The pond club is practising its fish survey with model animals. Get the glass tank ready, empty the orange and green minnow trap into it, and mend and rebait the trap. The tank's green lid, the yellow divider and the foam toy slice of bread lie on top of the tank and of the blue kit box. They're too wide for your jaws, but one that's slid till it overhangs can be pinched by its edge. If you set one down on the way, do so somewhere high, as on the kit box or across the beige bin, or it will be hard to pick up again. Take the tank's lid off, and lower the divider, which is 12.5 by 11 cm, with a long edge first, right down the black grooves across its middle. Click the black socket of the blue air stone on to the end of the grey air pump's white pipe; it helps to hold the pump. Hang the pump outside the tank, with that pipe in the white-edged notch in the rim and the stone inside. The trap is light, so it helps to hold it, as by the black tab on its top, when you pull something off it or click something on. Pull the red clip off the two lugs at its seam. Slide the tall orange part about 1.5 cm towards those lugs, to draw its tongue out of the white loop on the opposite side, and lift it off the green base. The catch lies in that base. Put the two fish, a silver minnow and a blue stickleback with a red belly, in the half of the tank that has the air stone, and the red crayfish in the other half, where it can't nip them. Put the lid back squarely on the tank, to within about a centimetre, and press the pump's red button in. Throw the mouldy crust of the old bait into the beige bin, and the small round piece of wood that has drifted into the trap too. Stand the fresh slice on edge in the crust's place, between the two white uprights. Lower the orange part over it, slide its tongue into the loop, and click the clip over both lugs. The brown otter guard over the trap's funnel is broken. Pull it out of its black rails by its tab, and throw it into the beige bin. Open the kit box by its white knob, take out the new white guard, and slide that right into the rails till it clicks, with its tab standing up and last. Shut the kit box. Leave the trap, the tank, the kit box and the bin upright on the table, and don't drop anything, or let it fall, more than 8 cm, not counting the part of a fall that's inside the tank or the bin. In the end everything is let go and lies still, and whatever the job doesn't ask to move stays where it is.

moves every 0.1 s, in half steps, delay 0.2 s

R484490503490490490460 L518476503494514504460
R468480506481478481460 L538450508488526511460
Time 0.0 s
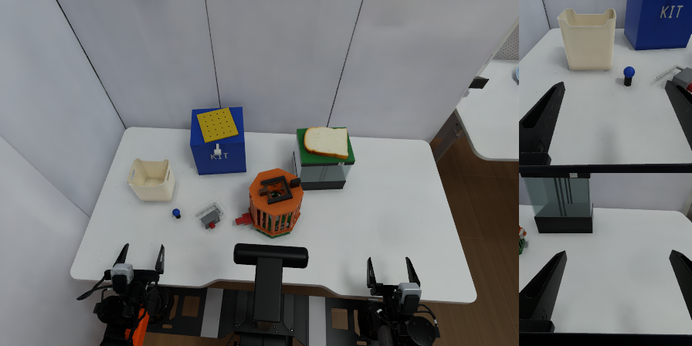C557 R586700316502496600600497498095 L422704326505502600600499495094

R476482505485484487460 L530458509488522507460
R474482507485482489478 L529464515486520507480
R466478508481476481491 L543456518484528509492
R476482507485482487500 L531464517488520507500
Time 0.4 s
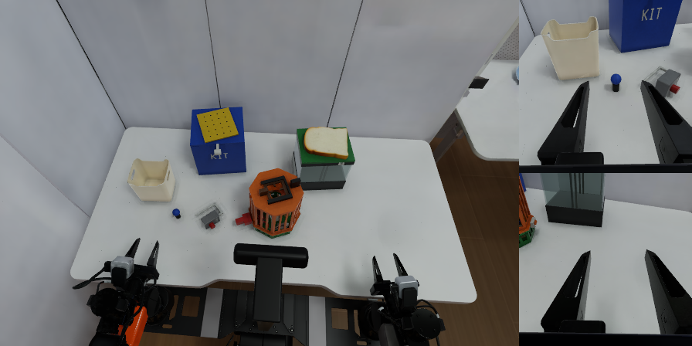C557 R581698317491507599599488510042 L427697327518509598598504482041

R476480509487482489500 L531466523486520507500
R466480510483474485500 L547464526484528509500
R474484509485480489500 L537466522488522507500
R475482511488478491500 L531472529488516507500
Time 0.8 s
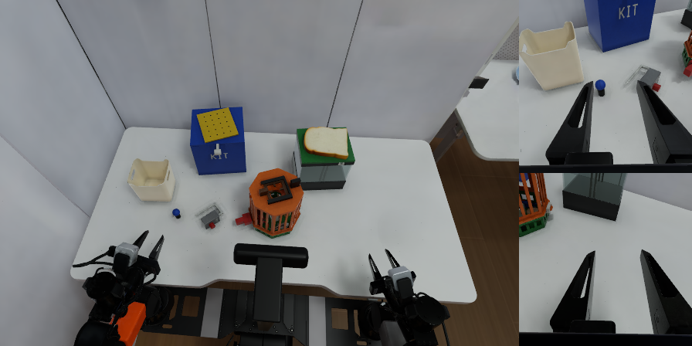C557 R576694318478520596594479525041 L436688330536517592593507463040

R467480514485472487500 L548468532486526509500
R471484511488476491500 L539472528488520505500
R473484513490478492500 L547478530488524507500
R467482514488472491500 L560478531488528509500
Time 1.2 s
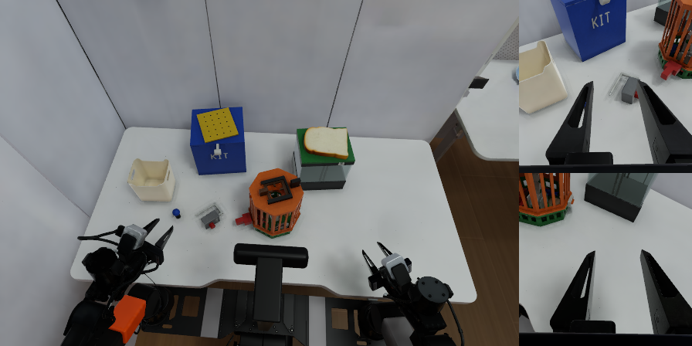C557 R571690321467530590588476540041 L442682335545524586587509452040

R471482515488476491500 L549478530490522506500
R479484519488478493500 L556484531488524507500
R475482521488474493500 L562484537488526507500
R483484525490484496500 L556488533488524507500
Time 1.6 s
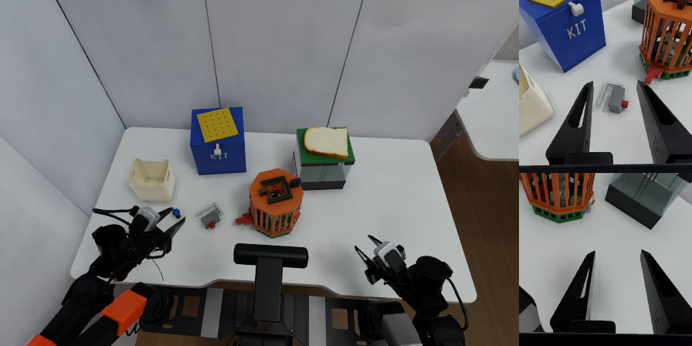C557 R565688323455538581579474556041 L450678338555530578579510440040

R473486521490476496500 L558498533488524507500
R467484520490468494500 L566498535488526507500
R471486521490474496500 L562498533490522506500
R471488523490474498500 L566504533490522506500
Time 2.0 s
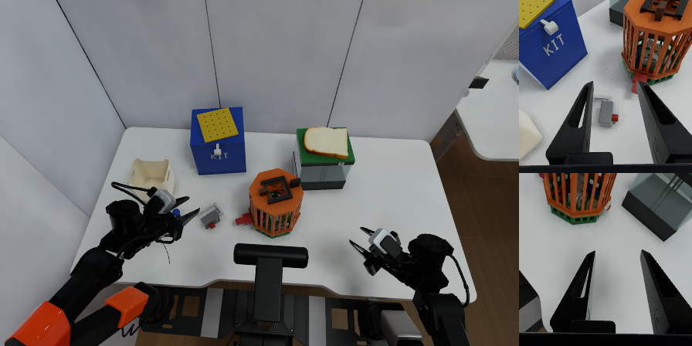C557 R561685326445544571568476569041 L460675344566536566568509427040

R469486524492470498500 L574508530488526507500
R471488527490474500500 L571510529488526505500
R471490527490474502500 L571516529488524505500
R469490528492470502500 L573520527488524507500
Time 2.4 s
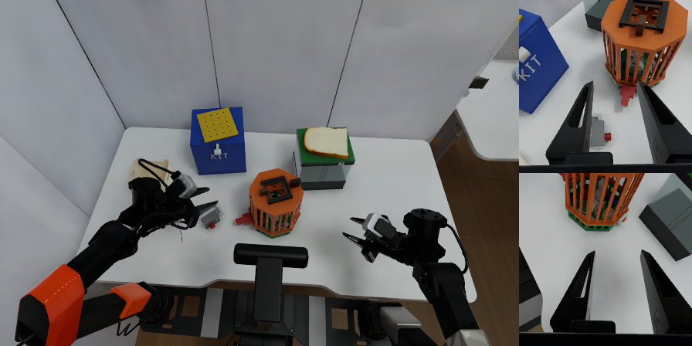C557 R556682331434549557555480581041 L472675349574541553555507417040

R471492531492472502500 L575522524488524507500
R470494534492474504500 L577528522490524506500
R470494534492474508500 L579532520490526504500
R470494534492472508500 L579534516488524505500
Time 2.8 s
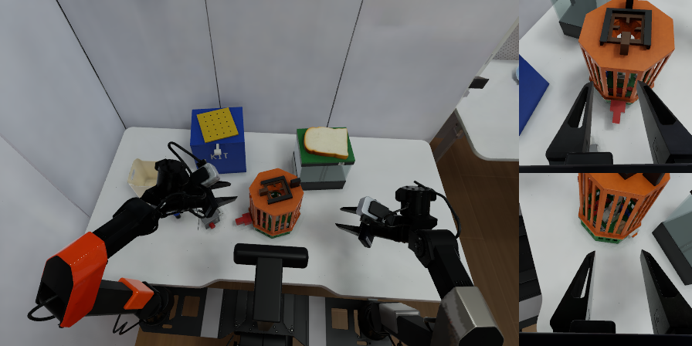C557 R550680338423551539537486592041 L487677354580547536539504408040

R464500546490468510500 L549526514492514504500
R459500556491464514500 L522516507496506502500
R459510562491468518500 L508506502
R463512558491474518500 L504498500
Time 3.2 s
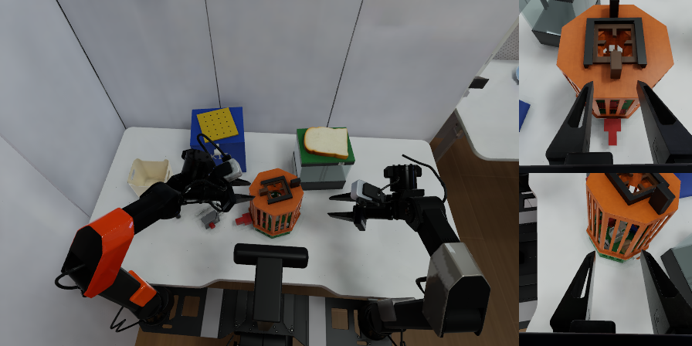C557 R543679346413545519517492598041 L496682356582551526529500404040

R470512543493478514500 L504496498
R476510533495484512500 L504496498
R481510527497488512500 L502496498
R483510523498490510500 L502498500
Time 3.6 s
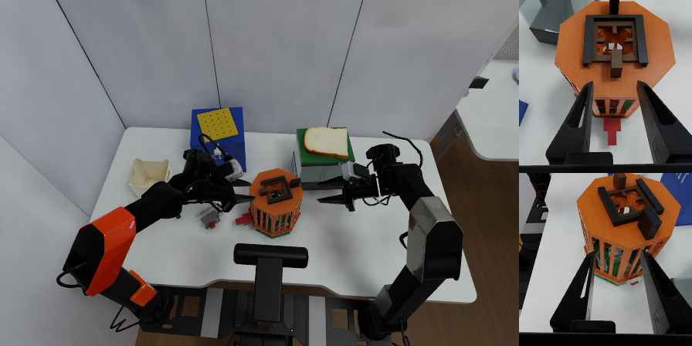C557 R539681354407537505505498600041 L496682356582551525529500404040

R485508517498492508500
R487506513498492506500
R488504511498492506500
R488506511498494506500
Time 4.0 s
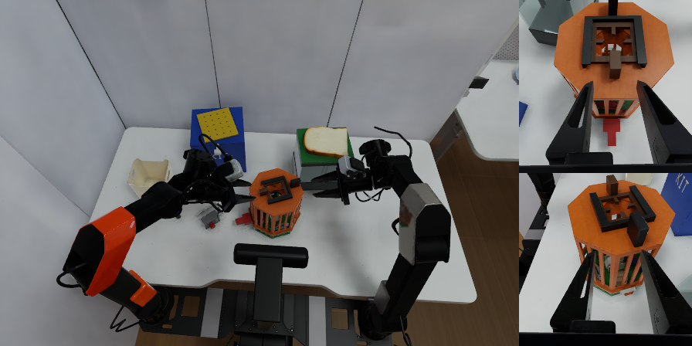C557 R536682359405531500500499600041 L496682356582551525529500404040

R489506513498494506500
R488504511500494506500
R490504506
R492502500
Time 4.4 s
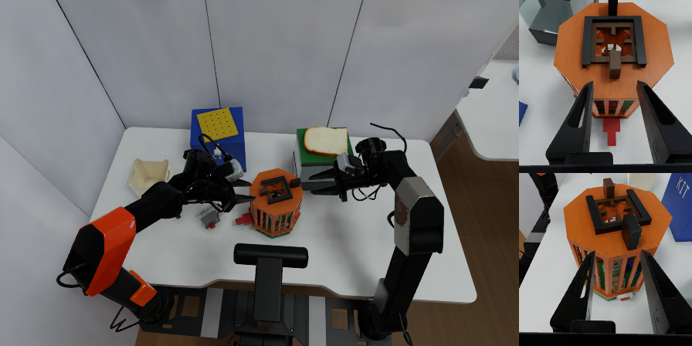C557 R535683361404527497497500600041 L496682356583551525529500404040

R494498496
R494498496
R494500498
R494500498
hold
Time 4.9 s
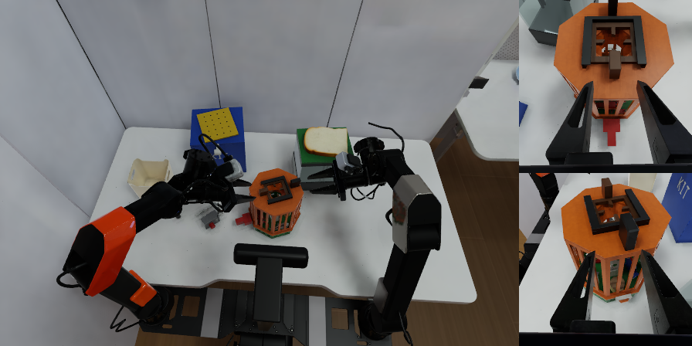C557 R535683362404526496496501600041 L496682356583551525529500404040

hold
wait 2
L516504505
L529506511
L533510512
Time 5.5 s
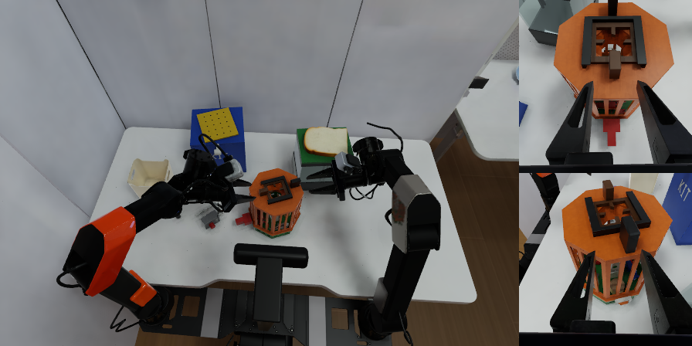C557 R534683362404526495495500600041 L497682356583550525528500404040

L518512509
L514514507
L512514507
L514516505
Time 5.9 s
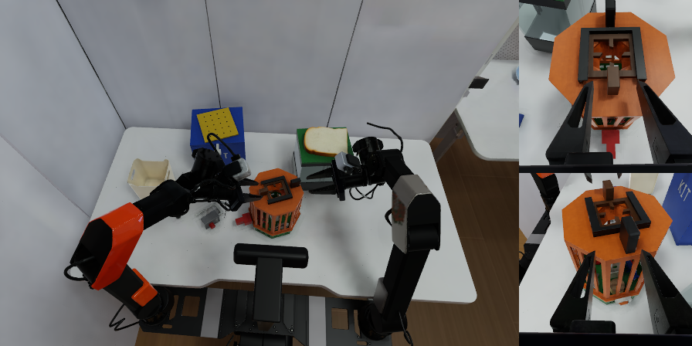C557 R534683362404526495495500600041 L502683357583550524528500404040

L512518505
L512518503498500502500
L510518506
L510516506
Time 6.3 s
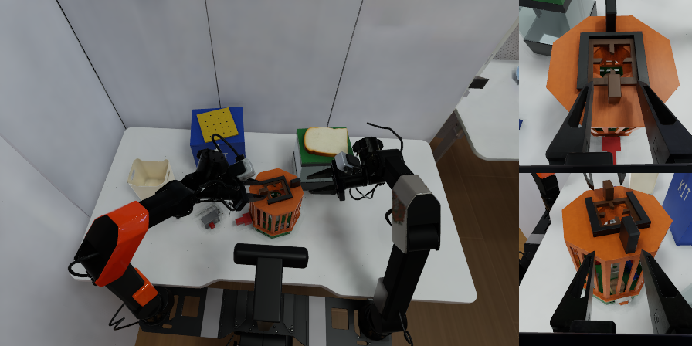C557 R534683362404526495495500600041 L504684357584550524527500404040

L506512504498498502460
L502508502498498502460
L498506502498498502475
L500504502498500502489
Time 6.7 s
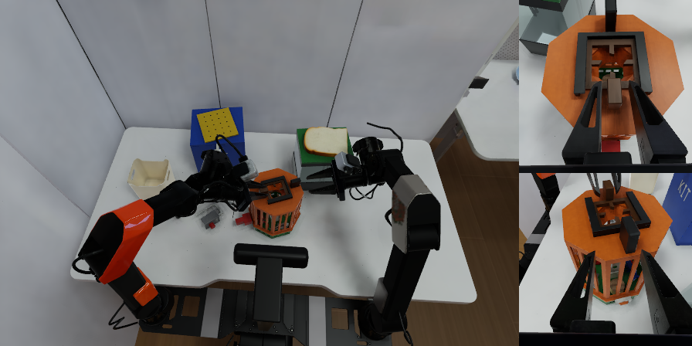C557 R534683362404526495495500600041 L506686358583550524528500404012

L500504502500500502489
L498504504500498502489
hold
hold
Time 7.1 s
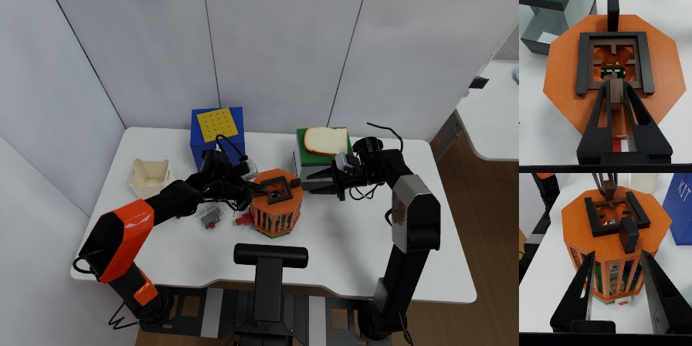C557 R534683362404526495495500600041 L506686358583550524528500404011

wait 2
L498500504500508500490
L498496506500516500490
L498498506498520500490
L498498508498518500490
L498498510500518498490
L498498510500518498490
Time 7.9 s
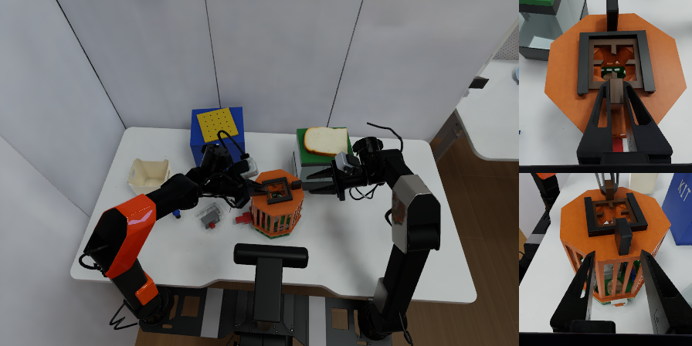C557 R534683362404526495495500600041 L506685358585551515517500402011

L498500510500516498490
L498502510500514500490
L498502508498508500490
L498500506
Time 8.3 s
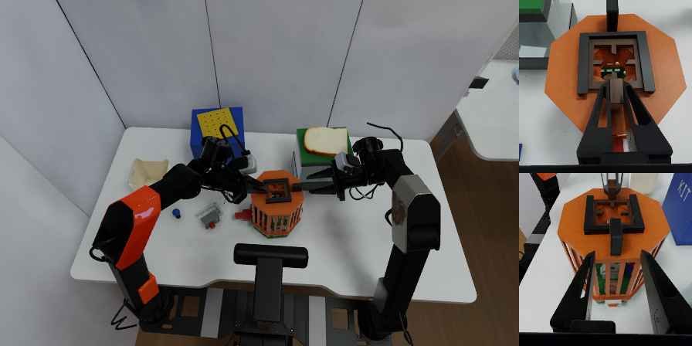C557 R534683362404526495495500600041 L506685359586550505505501400011

L498500504
hold
hold
hold
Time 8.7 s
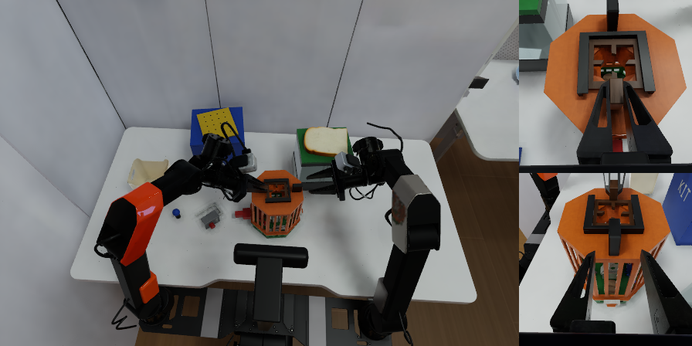C557 R534683362404526495495500600041 L506686360586551502502500400011

hold
R486506497
R474510493500502498500
R471510489
R484504491
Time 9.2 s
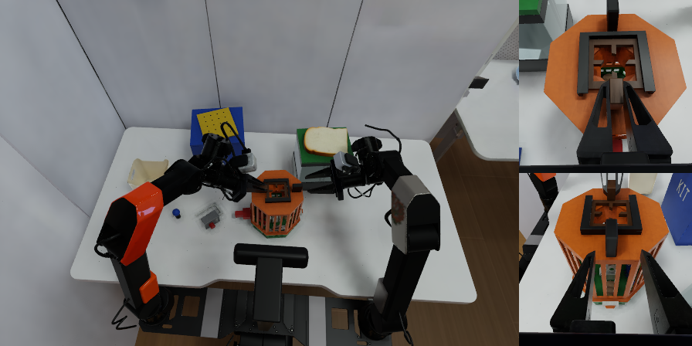C557 R531685362404526496496502600041 L506686360586550501502499400011

R488506495
R486506499
R484506497
R486504497
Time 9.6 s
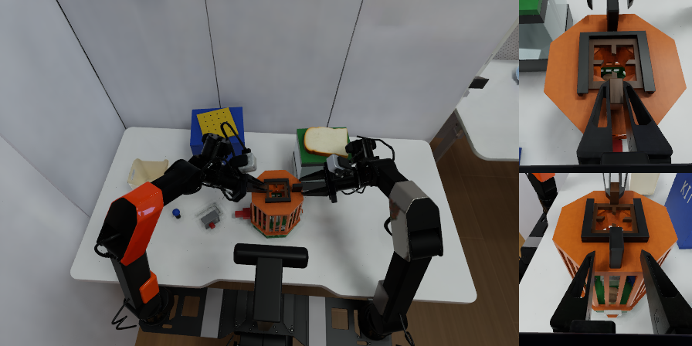C557 R528685361404526496496501600041 L506686360586550501502499400011

R486504497
R486504497
R490504496
R496502498500500498460
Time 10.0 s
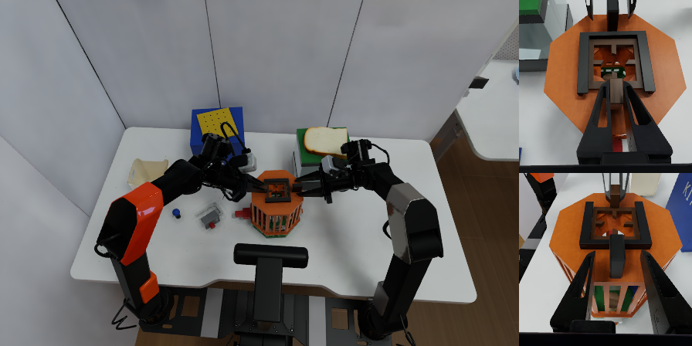C557 R525686361404526496496500600041 L506686360586550501502499400011

R500502500498502498460
R500502500498500500474
R500500500500500500489
R502500500500500500489
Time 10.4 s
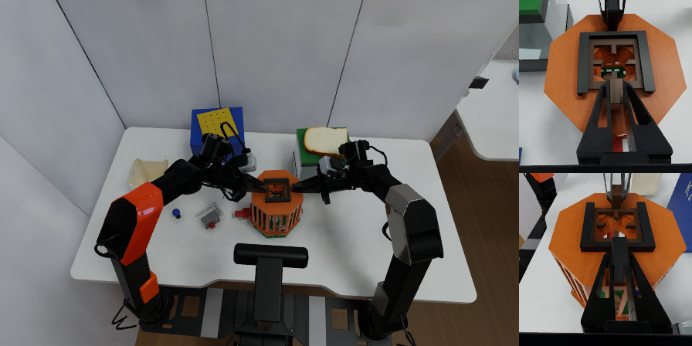C557 R524686361404527496496501600012 L506686360586550501502499400012

R502500500500500500489
hold
hold
hold
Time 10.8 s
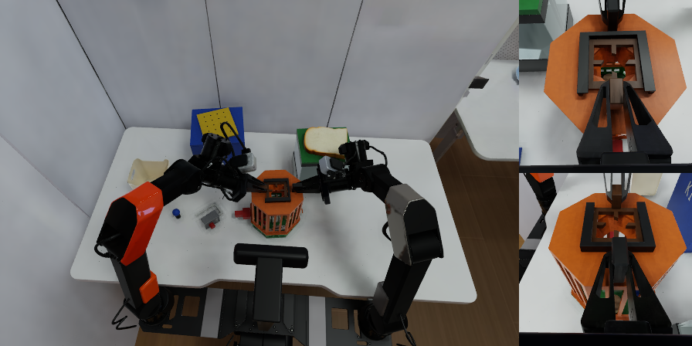C557 R524686361404527496496500600012 L506686360586550501502499400012

hold
L478500497
L454502494
L428504497
R506500504 L410502500498494502490
R508500506 L422502502496492502490
R508500506 L428492505496488504490
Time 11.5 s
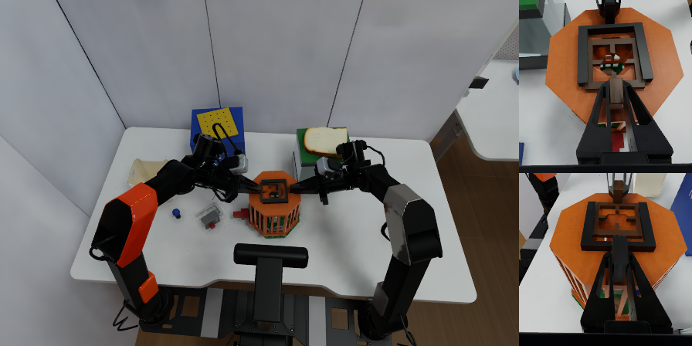C557 R523686360404527494494500600012 L499686359587549500499501400012

R504500504 L430482507500486504490
L436482509500486502490
L437476513500480502490
L433470517498474504490
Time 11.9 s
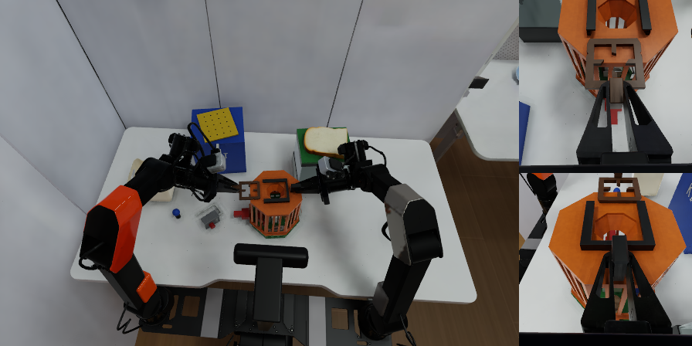C557 R524686360404527495495500600012 L485685360586552505506499400012

L437468517498474506490
L437468517498474506490
L433468517498472504490
L437470515498474504490
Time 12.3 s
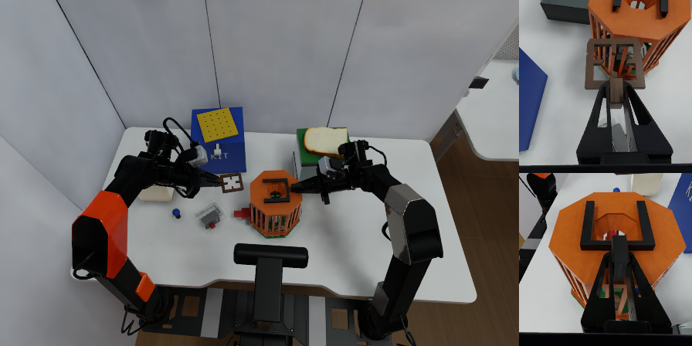C557 R524686360404527495495500600012 L471680364581555518524497403012

L435474515500474504490
L431478517498472506490
L439482515498474506490
L439488517498474504490
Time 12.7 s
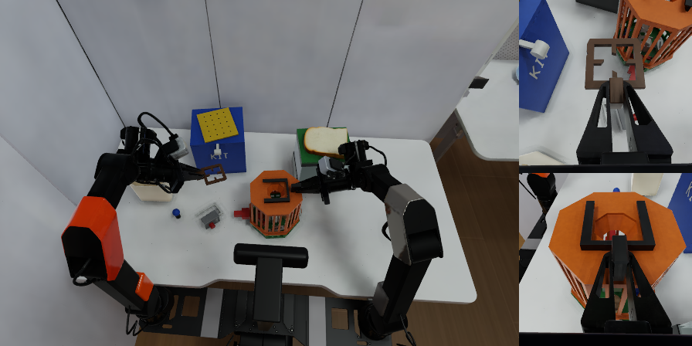C557 R524686360404527495495500600012 L458676367575559531541496409012

L433496519498472506490
L441498517498476504490
L443506517498476504490
L435516519496472506490
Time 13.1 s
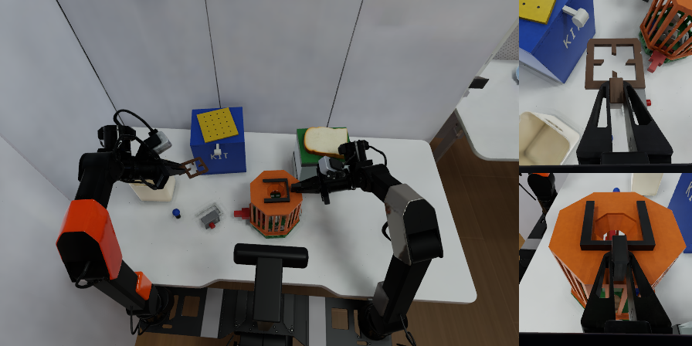C557 R524686360404527495495500600012 L447675370567561541555496416012

L441518517496476504490
L445524517498476504490
L441534519496474504490
L443536517496476504490
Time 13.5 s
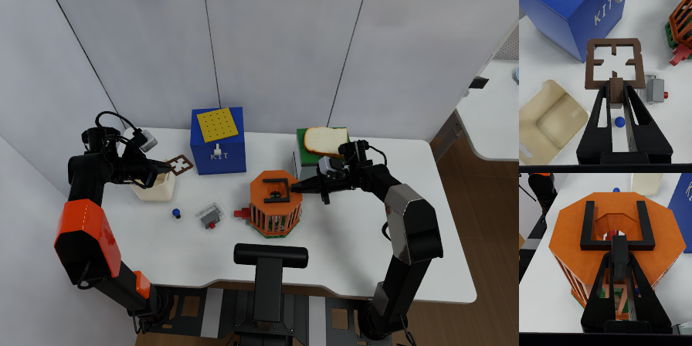C557 R524686360404527495495500600012 L436678373557565550568496427012

L443538519496476504490
L443544519496476504490
L447546517496478504490
L465532512496484502490
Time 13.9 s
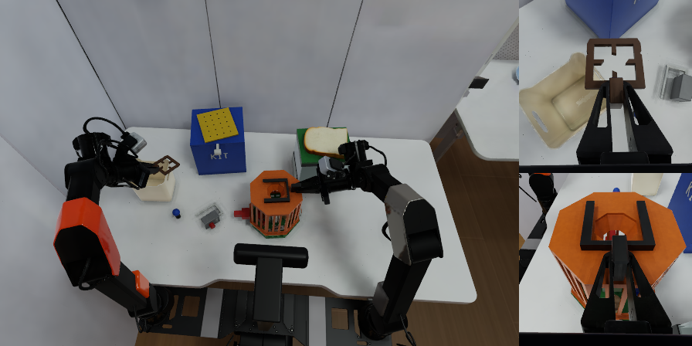C557 R524686360404527495495500600012 L425685377546567558580498439012

L470528509496486502490
L471524511498488502490
L472524509496488502490
L478522509496490502490
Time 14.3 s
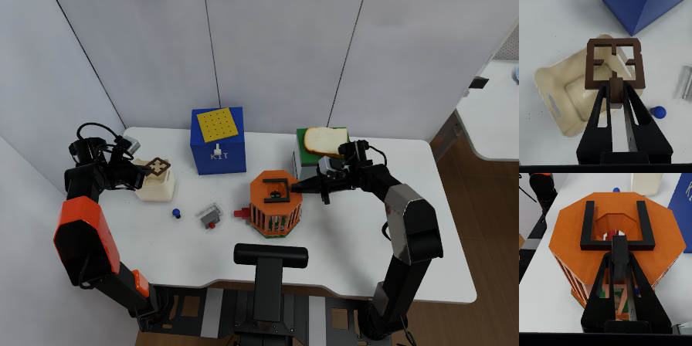C557 R524686360404527495495500600012 L417691380537569562586499450012

L482518507498492502490
L484514505498494500490
L486512505498494500490
L488512505
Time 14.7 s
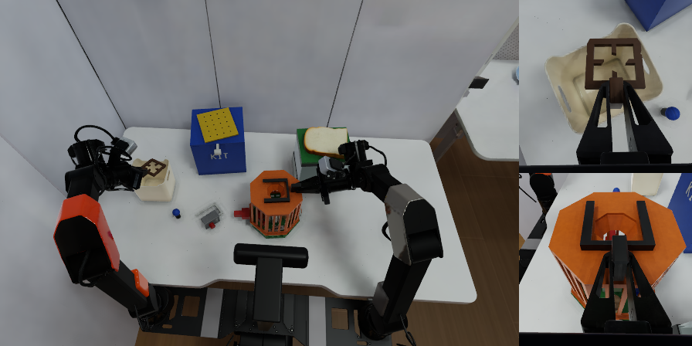C557 R524686360404527495495500600012 L413694381533571563589499454012

L488514505498494502490
L488512505498494502490
L494508502500498500525
L496504502500500500525
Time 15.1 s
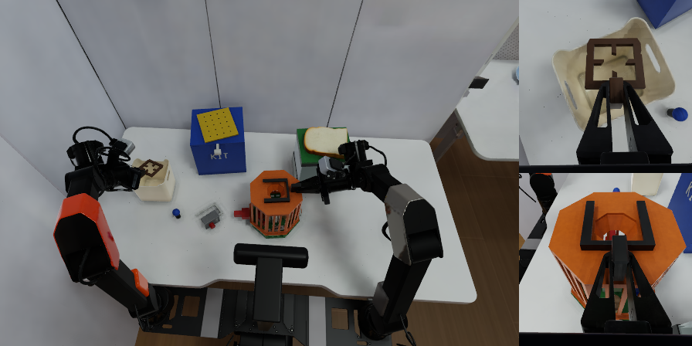C557 R524686360404527495495500600012 L411696382530571564591500458012

L498502502500500500519
hold
hold
hold
